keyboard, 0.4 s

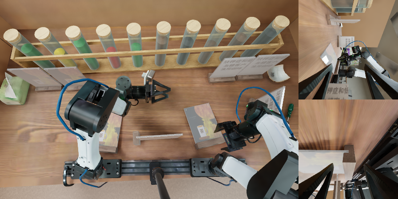R 308 732 52, -28 94 -18, 23 -12 -97, 71. L 72 656 241, 100 0 -1, 0 -100 0, 72. Camera 786, 0 95 31, 100 0 0

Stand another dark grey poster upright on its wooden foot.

R> a3 f6
